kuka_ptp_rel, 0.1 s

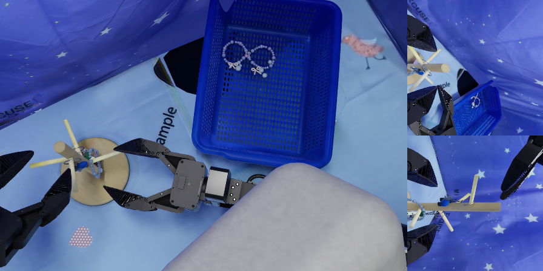R joints 15 -21 41 -115 -2 0 7, 328 119 172, 63 77 -9, 77 -63 -1, 62. L joints 43 67 47 -149 72 49 -14, 352 188 290, 49 -62 -62, -78 -63 0, 58. Camera 158 26 1012, 18 -9 -98, -44 -90 0

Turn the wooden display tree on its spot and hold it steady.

R: GRIP(61.0)
L: GRIP(55.0)
